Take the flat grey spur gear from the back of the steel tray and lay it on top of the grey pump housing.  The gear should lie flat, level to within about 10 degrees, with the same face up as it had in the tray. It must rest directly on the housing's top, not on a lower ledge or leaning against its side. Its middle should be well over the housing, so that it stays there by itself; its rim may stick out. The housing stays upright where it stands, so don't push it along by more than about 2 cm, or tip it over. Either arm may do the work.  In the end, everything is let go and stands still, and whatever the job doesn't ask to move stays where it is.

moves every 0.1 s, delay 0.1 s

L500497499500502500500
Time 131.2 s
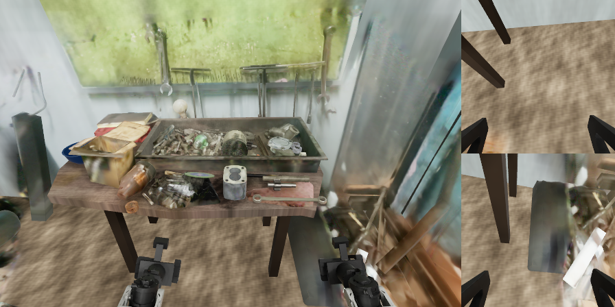C533 R591685367510559580599483500089e580657215 L442686366492561579599515498089e447657214 E500533

L498494498500503501500
L497485495501508503500
L495479493502511504500
L492470490502516507500
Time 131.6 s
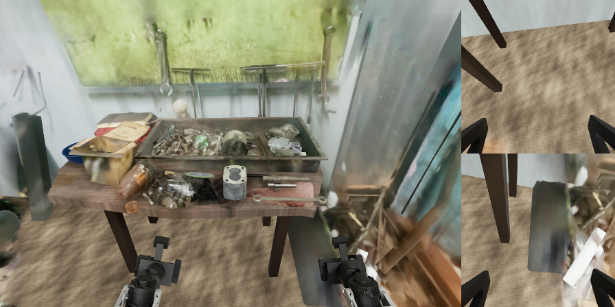C533 R591685367510559580599483500089e580657215 L444683365498560580598516490089e442656213 E500533

L492465489501519508500
L492458489501523512500
L494453489500526515500e417467504
L495454489498528519500e411459512
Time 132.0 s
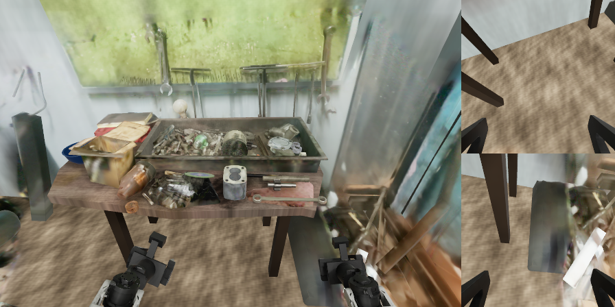C533 R591685367510559580599483500089e580657215 L443671361511559580592524469089e423652211 E500533

L496454490497531522500e407449520
L495456491496532526500e405440529
L493455494495533530500e405431537
L493454495494535534500e406422545
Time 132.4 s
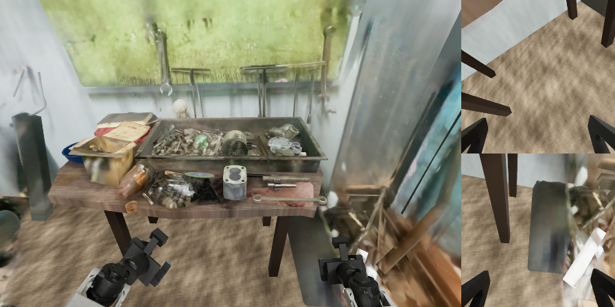C533 R591685367510559580599483500089e580657215 L444663358521563574578535448089e404642214 E500533

L492453494492536537500e409415552
L490439495490537538500e413405561
L488425496488537538500e420398569
L485407503486535535500e433398579
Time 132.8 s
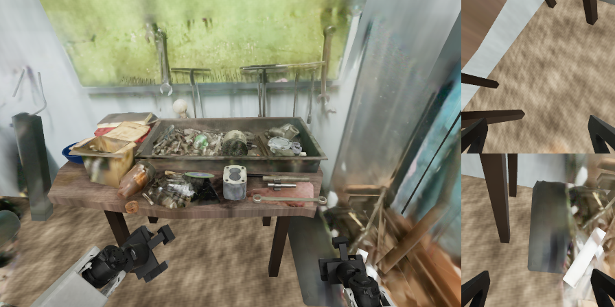C533 R591685367510559580599483500089e580657215 L447655357526572565554545429089e388630224 E500533

L483392509483532532500e447400588
L483383521478527529500e466406602
L483374531473524526500e483407617
L481370549466518526500e502402639
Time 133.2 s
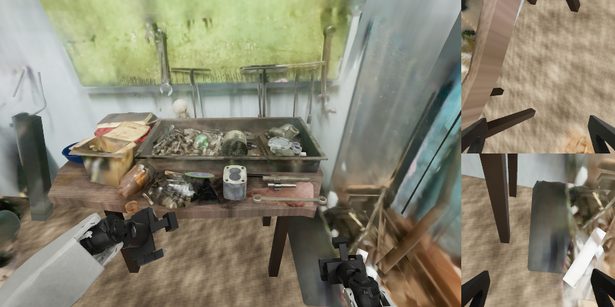C533 R591685367510559580599483500089e580657215 L449642359527579555533546418089e380618237 E500533

L478365567460513526500e519391658
L475366581455507526500e533380670
L475365594450502527500e542352679
R500497500e500501500 L474367599449497527500e547339679
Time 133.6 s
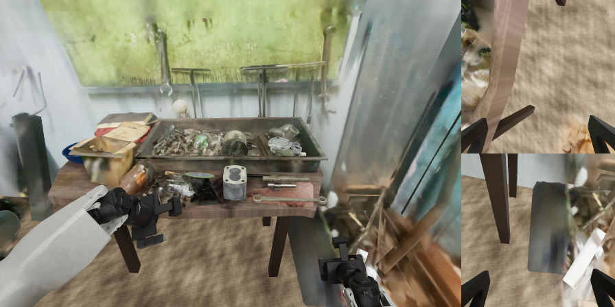C533 R591685367510558581599483500089e580658215 L450636364526585545524540411089e380613249 E500533

Re501505500 L473371605449493527500e555330679
Re501509500 L472378602450491526500e556331670
L470380598451490526500e557329662
L466378593454489526500e555333650
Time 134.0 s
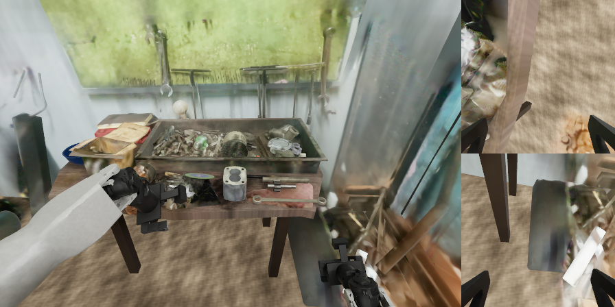C533 R591686367510559580599483500089e580657215 L452635370523590536519532407089e382606261 E500533

R499498500e501505500 L462375591459488525500e553339640
Re501511500 L459379587463488524500e550351628
R499502500e501516500 L459389579466488523500e547364617
R500503501 L462395569467488522500e544370604
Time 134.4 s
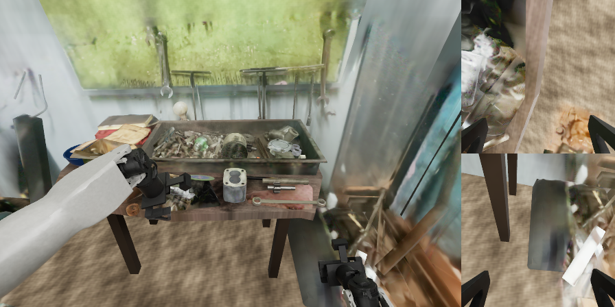C533 R591687367510560580599483500089e580657215 L452631377520595526517523404089e385598273 E500533

R500503500 L461392563471488521500e541373593
L460388561476488519500e537377584
L460389557480488518500e533385573
L463399549483489516500e529397562
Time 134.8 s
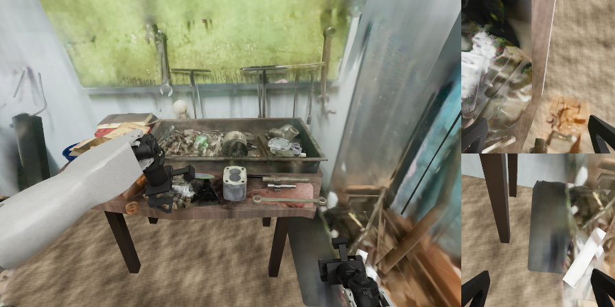C533 R591686367510559580599483500089e580657215 L452628382514598513516511402089e388590283 E500533

L466410541485490514500e526409552
L470419534488490512500e522421543
L473427530491491510500e518433534
L478437524494493508500e514445526
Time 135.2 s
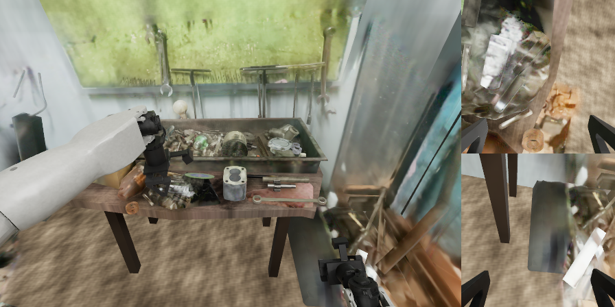C533 R591686367510559580599483500089e580657215 L448618388506600504520503402089e392577292 E500533

L483450519496494506500e511458519
L489464513499496504500e507473512
L496479508
L500494502
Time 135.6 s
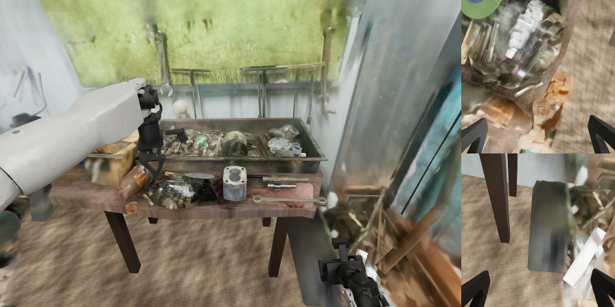C533 R591686367510559580599483500089e580657215 L443604393501600500525500403089e395566297 E500533

L499502500
hold
hold
hold
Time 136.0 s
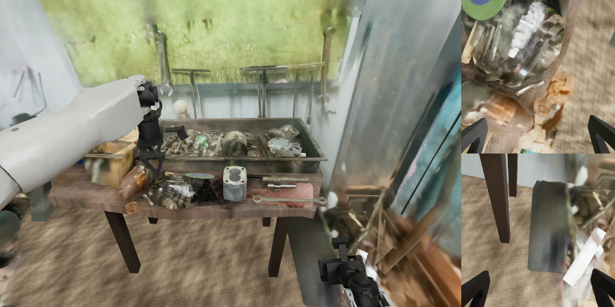C533 R591686367510559580599483500089e580657215 L443603393500600500525500403089e396565298 E500533

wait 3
B504497499
B507493499
B511490500
B513487500
B514486500
B514485500
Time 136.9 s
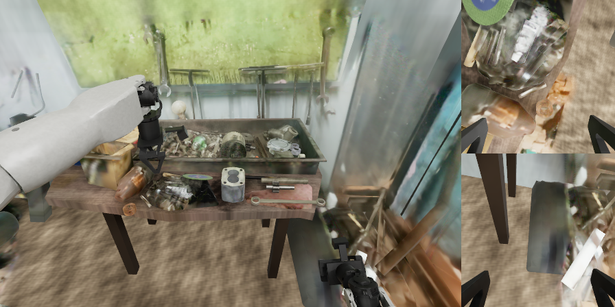C533 R591686367510559580599483500089e580657215 L443603393500600500525500403089e395565297 E500533

B514485500
B515485500
B515486500
B515486500
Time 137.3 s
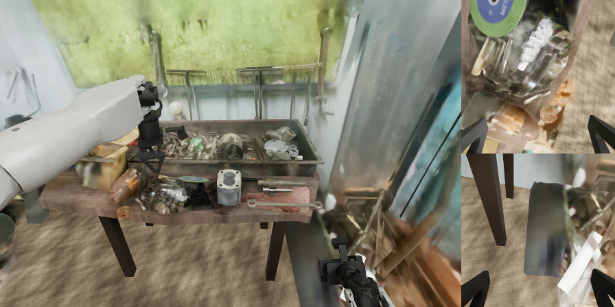C533 R591686367510559580599483500089e580657215 L443603393500600500525500403089e395565297 E500533

B515486500
B515485500
B514485500
B514485500
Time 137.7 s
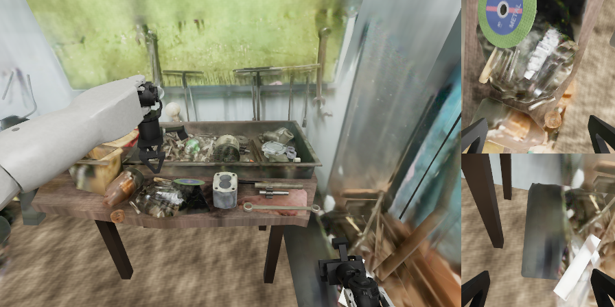C533 R591686367510559580599483500089e580657215 L443603393500600500525500403089e395565297 E500533

B514485500
B515486500
B515486500
B515486500
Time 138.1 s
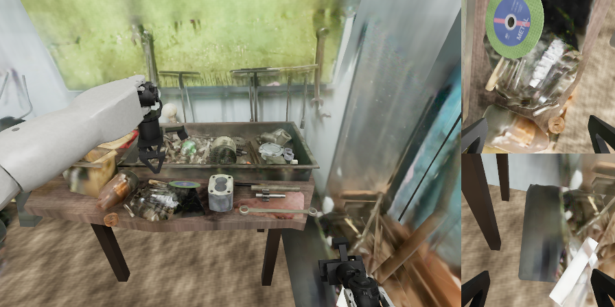C533 R591686367510559580599483500089e580657215 L443603393500600500525500403089e395565297 E500533

B515486500
B515485500
B514485500
B514485500
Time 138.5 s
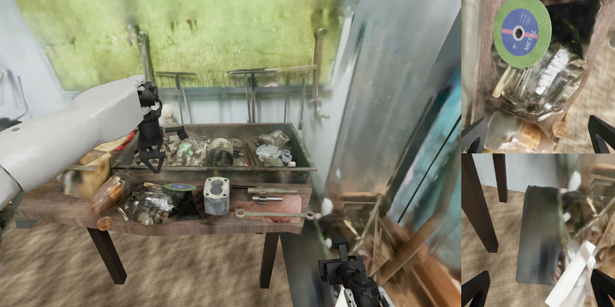C533 R591686367510559580599483500089e580657215 L443603393500600500525500403089e395565297 E500533

B514485500
B515486500
B515486500
B515486500
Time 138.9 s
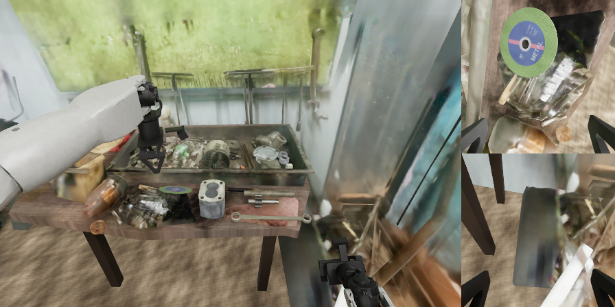C533 R591686367510559580599483500089e580657215 L443603393500600500525500403089e395565297 E500533

B515486500
B514485500
B514485500
B514485500
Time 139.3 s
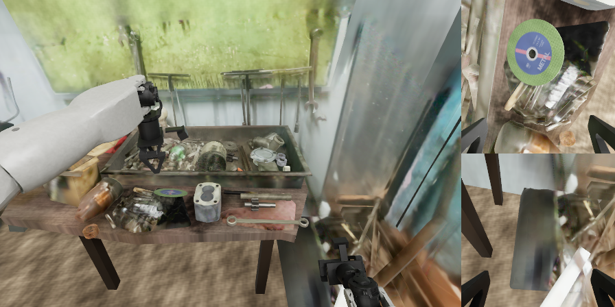C533 R591686367510559580599483500089e580657215 L443603393500600500525500403089e395565297 E500533

B515486500
B515486500
B515486500
B515485500
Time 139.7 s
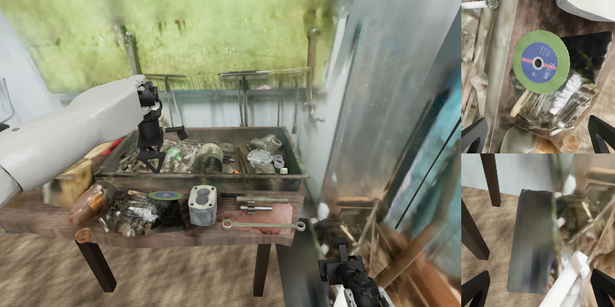C533 R591686367510559580599483500089e580657215 L443603393500600500525500403089e395565297 E500533

B514485500
B514485500
L500502500 B514486500
B515486500
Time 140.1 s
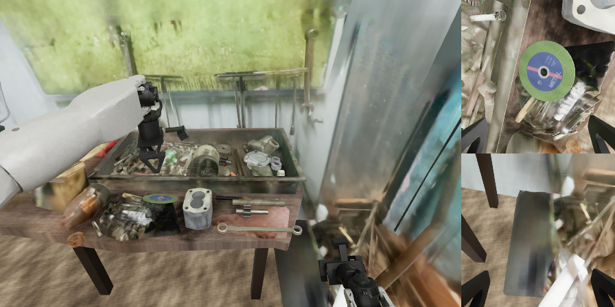C533 R591686367510559580599483500089e580657215 L443603393500600500525500403089e395565297 E500533

B515486500
B515486500
B515485500
B514485500
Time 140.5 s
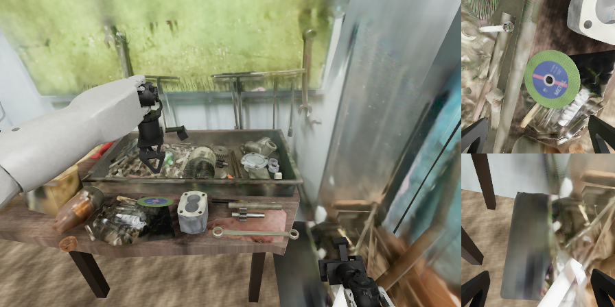C533 R591686367510559580599483500089e580657215 L443603393500600500525500403089e395565297 E500533

B514485500
B514485500
B515486500
B515486500
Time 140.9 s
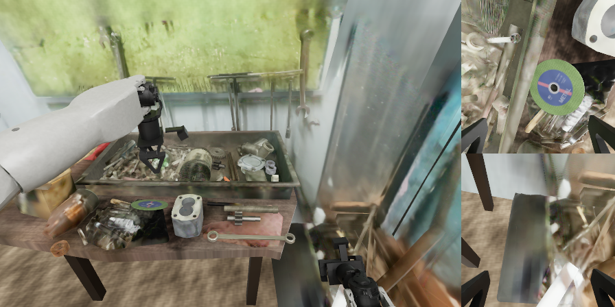C533 R591686367510559580599483500089e580657215 L443603393500600500525500403089e395565297 E500533

B515486500
B515486500
B514485500
B514485500
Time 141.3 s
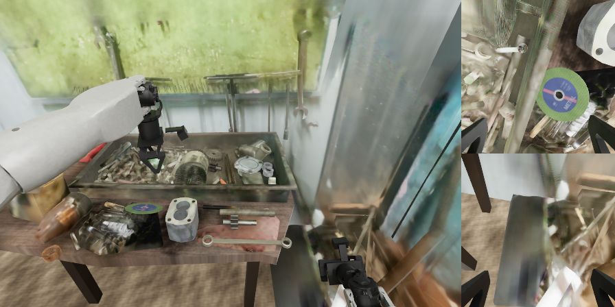C533 R591686367510559580599483500089e580657215 L443603393500600500525500403089e395565297 E500533

B514485500
B515485500
B515486500
B515486500
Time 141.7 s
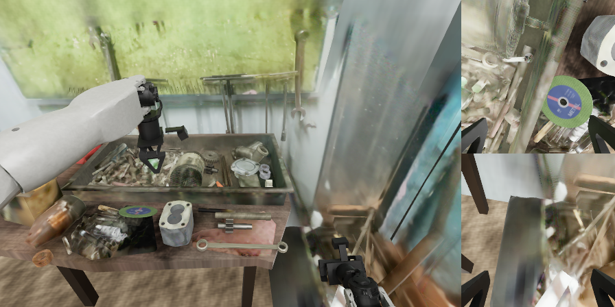C533 R591686367510559580599483500089e580657215 L443603393500600500525500403089e395565297 E500533

B515486500
B515486500
B514485500
B514485500
